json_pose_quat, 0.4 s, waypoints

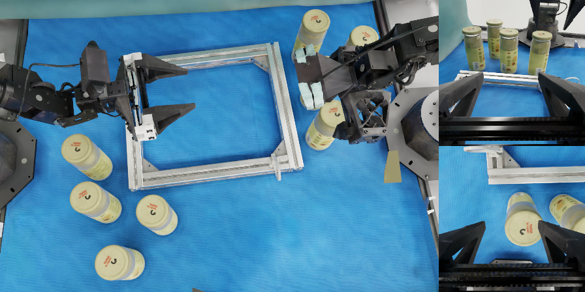R -5 -217 176, -1 20 -98, 100 5 0, 63. L 58 39 186, 15 -99 -7, -99 -15 3, 63. Camera -255 -12 784, 32 -1 -95, -6 -100 -1
{"right": {"position": [-0.005, -0.217, 0.176], "rotation": [0.073, -0.685, -0.722, -0.067], "gripper": 0.063}, "left": {"position": [0.058, 0.039, 0.186], "rotation": [0.453, 0.563, -0.467, 0.510], "gripper": 0.063}}

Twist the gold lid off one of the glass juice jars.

{"right": {"position": [0.007, -0.231, 0.186], "rotation": [0.003, -0.722, -0.692, 0.003]}, "left": {"position": [0.043, 0.041, 0.206], "rotation": [0.474, 0.529, -0.470, 0.525]}}
